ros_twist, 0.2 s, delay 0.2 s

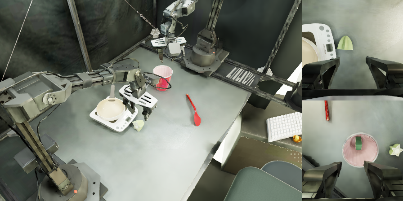R 63 -193 166, 0 1 -100, 64 77 1, 43. L -19 116 113, -4 -9 -99, -100 -3 5, 54. Camera -383 514 751, 42 -55 -72, -79 -61 0

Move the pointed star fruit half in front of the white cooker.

right_twist: {linear: {x: -0.019, y: -0.035, z: -0.001}, angular: {x: 0.00, y: 0.00, z: 0.00}}
right_gripper: {position: 0.044}
left_twist: {linear: {x: 0.013, y: -0.035, z: -0.057}, angular: {x: 0.10, y: -0.06, z: -0.05}}
left_gripper: {position: 0.054}
